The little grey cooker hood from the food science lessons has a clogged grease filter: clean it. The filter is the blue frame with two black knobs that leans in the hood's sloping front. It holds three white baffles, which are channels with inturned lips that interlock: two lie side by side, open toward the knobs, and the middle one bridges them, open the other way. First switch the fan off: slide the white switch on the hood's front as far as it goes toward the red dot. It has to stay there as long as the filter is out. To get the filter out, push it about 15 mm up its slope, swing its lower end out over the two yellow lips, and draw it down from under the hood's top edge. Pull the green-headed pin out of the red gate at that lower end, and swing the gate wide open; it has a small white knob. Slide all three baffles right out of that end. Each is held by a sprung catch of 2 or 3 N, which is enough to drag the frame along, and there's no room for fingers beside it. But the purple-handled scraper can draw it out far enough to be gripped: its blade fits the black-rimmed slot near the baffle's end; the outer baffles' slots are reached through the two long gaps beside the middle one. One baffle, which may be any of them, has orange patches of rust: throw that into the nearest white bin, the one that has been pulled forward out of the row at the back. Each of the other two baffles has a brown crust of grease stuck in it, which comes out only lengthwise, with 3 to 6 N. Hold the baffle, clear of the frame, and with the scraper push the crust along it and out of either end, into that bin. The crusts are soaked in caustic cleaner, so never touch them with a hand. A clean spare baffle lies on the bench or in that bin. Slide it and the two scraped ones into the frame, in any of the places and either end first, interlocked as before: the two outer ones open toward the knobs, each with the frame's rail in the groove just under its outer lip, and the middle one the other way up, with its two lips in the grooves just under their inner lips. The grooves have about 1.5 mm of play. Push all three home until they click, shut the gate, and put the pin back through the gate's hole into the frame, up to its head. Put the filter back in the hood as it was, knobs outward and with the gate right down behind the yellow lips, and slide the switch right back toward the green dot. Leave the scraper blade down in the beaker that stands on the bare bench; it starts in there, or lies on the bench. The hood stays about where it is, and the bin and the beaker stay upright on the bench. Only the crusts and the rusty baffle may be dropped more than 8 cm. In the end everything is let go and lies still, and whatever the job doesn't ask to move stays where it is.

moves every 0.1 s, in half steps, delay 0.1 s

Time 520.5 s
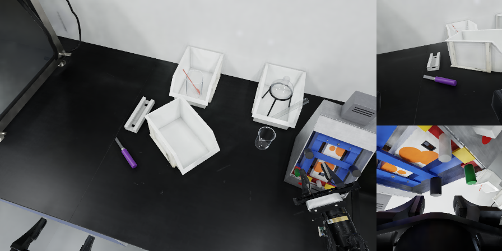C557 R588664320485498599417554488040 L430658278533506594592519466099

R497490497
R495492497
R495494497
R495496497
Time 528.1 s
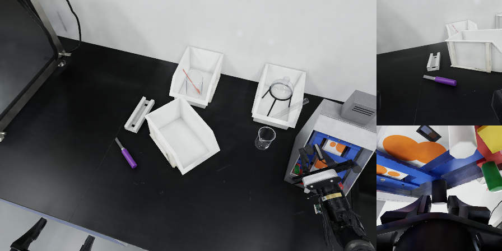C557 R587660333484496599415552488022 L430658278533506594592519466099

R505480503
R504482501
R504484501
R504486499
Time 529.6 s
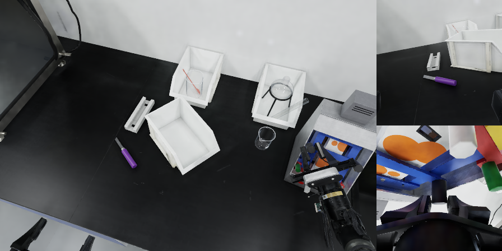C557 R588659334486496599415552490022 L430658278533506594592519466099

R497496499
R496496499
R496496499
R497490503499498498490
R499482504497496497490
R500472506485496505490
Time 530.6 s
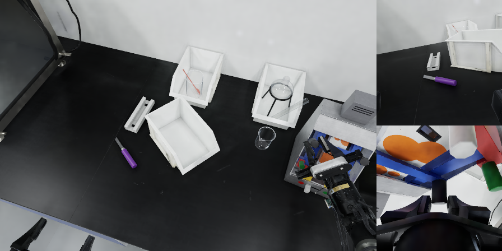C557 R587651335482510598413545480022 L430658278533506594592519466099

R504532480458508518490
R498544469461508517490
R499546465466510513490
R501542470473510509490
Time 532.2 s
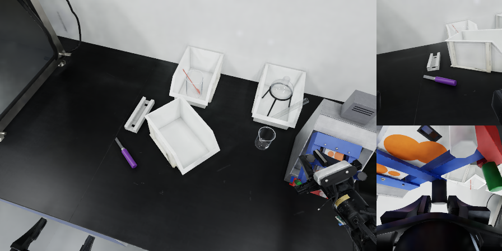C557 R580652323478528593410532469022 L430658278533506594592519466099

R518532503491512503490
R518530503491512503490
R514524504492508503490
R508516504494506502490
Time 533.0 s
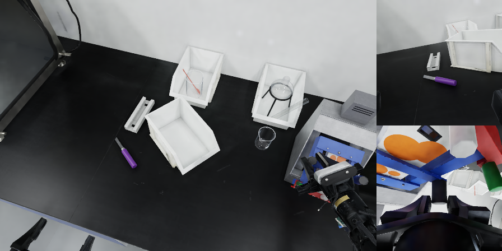C557 R583655323483532593408529473022 L430658278533506594592519466099

hold
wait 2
R485486475501498502490
R473472452499496503490
R472466448
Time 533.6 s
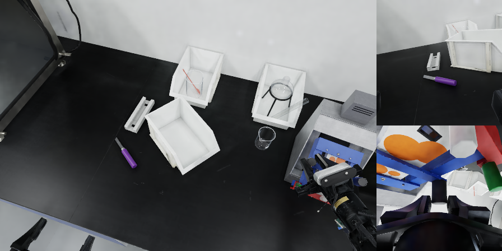C557 R582656320482533593408527473022 L430658278533506594592519466099

R451458461501498504490
R429462477499500504490
R424472487496502506490
R422482499494506508490
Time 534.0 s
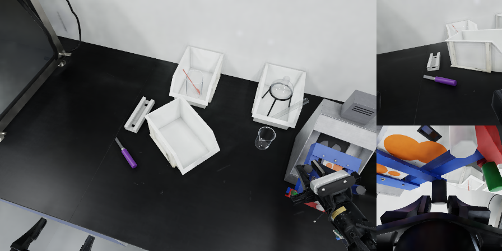C557 R572649315481533592408526472022 L430658278533506594592519466099

R423490504494510508490
R425496508492512507490
R424504506488514508490
R422508505486516509490
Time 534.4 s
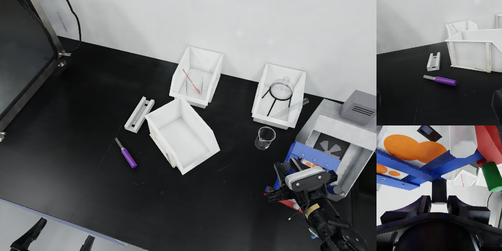C557 R558648316484536592405520475022 L430658278533506594592519466099

R427512503486516509490
R432526506482522510490
R435536509478528511490
R461526511483522506490
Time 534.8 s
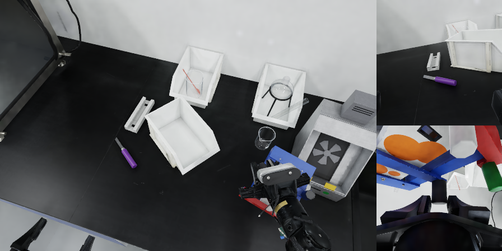C557 R546651316489543590402510483022 L430658278533506594592519466099

R468534513484524503490
R467542515484528503490
R465550516484536503490
R460552513485538501490
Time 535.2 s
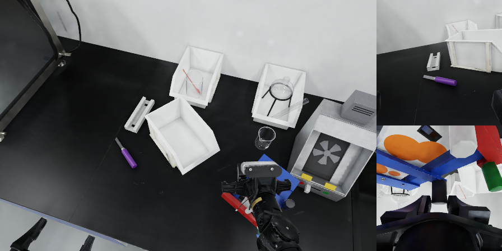C557 R537659317500554584400499501022 L430658278533506594592519466098

R466546507490540495490
R480534503492538490490
R494520500497532486490
R502510499501526485490
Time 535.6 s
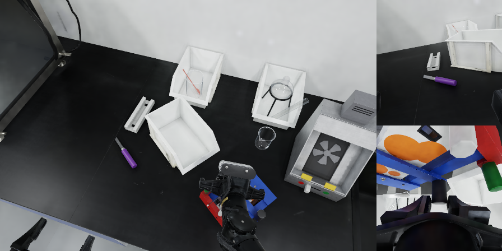C557 R528667317511560579402494518022 L430658278533506594592519466098

R508504499503524484490
R513500500504520482490
R515496501504516482490
R518494503504514482490
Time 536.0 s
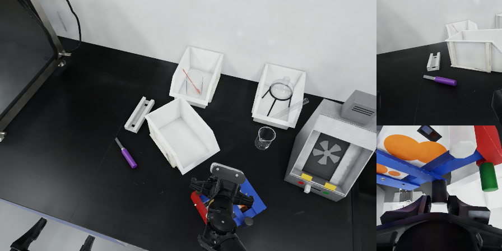C557 R524670315518562576405491529022 L430658278533506594592519466098

R518492503506514479490
R518492503506514479490
R520490504506514479490
R525486504506510479490
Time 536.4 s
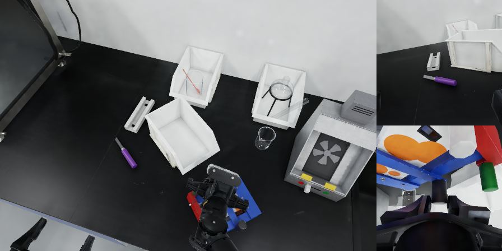C557 R522672314521563575407490534022 L430658278533506594592519466098

R530482507507506477490
R532480508506504475490
R535480510506504475490
R535480510506504475490
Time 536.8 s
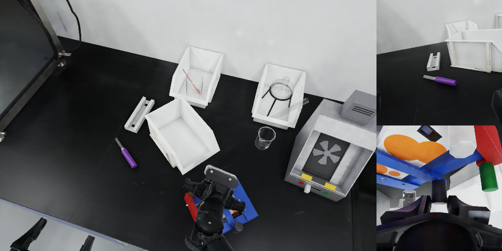C557 R522672314522564574408490537022 L430658278533506594592519466098

R530480509507502477490
R522482510506500481490
R513484508506498485490
R508490506505498490490
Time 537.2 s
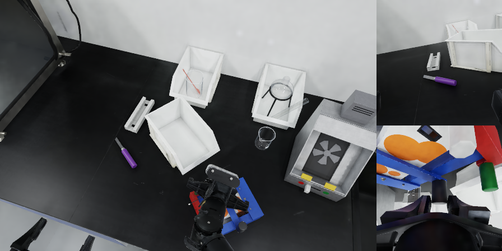C557 R525671314528561574407496538022 L430658278533506594592519466098

R506494504502498493490
R503498501
hold
R501512497499502498490
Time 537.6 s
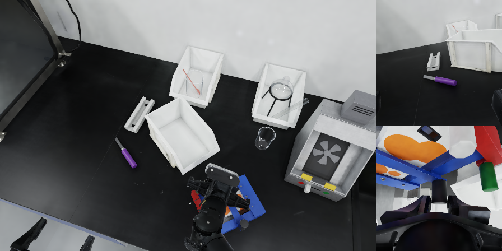C557 R525670315528559575407498537022 L430658278533506594592519466098

R497520497499504498490
R494524496
R494526496500504500490
R494522494
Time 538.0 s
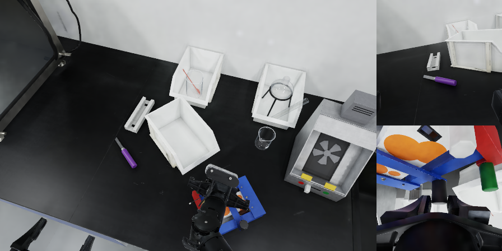C557 R525672315530559575408498539022 L430658278533506594592519466098

R496522493500504500490
R497524491
R497524491498506501490
R501518491
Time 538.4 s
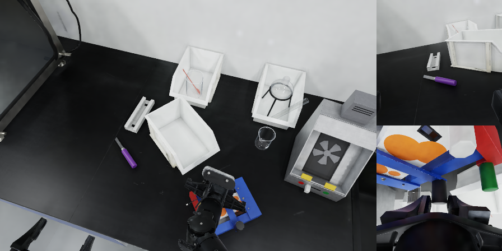C557 R524675315531558575408497540022 L430658278533506594592519466098

R503512491
R504506492
R504504492
R504504492
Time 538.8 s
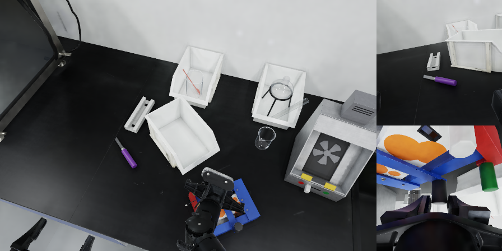C557 R523676315531559575409497540022 L430658278533506594592519466098

R504504492
R504504492
R503504495
R501502497
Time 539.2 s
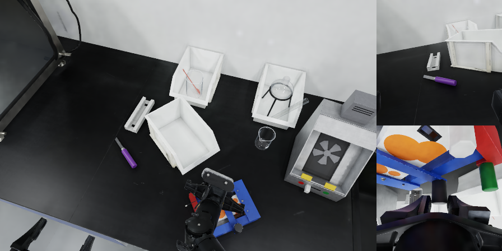C557 R524677314532559574409498541022 L430658278533506594592519466098

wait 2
R500506500
R500512500497500499490
R500514500
R499518503496500499490
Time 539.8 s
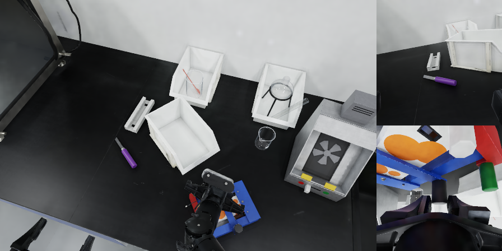C557 R524678314532559574409498542022 L430658278533506594592519466098

R499520503
R499518503496500499490
R497514503
R497508503
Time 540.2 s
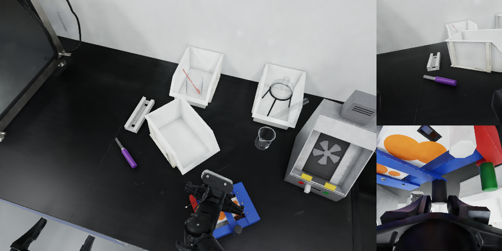C557 R524680314533560573409499542022 L430658278533506594592519466098

R497508503
R497508503
R497508503
R498508501
R500508500
R500506500
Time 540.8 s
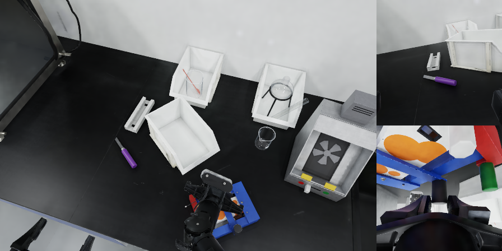C557 R524680314533560573409499541022 L430658278533506594592519466098

R500506500
R500506500
R500506500
R500506500
R500506500
R499504498
R499504498
R500504500
R499504498
R499504498
hold
R500504500
R499504498498500501517 L515478506487506506460
R499504498498500501517 L531458511475514513460
R495476472497500499514 L547440520468520517460
R491448448 L555432526468522517468
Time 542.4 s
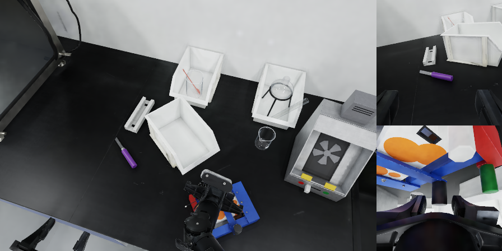C557 R524681314533561572409499542037 L432655279536517592590520461060

R521436449492502494511 L556444530470520516481
R549436465488504489511 L554456528473518515493
R575448479485506486506 L551462527477518514500
R587454484483506487500 L553468527479516513500
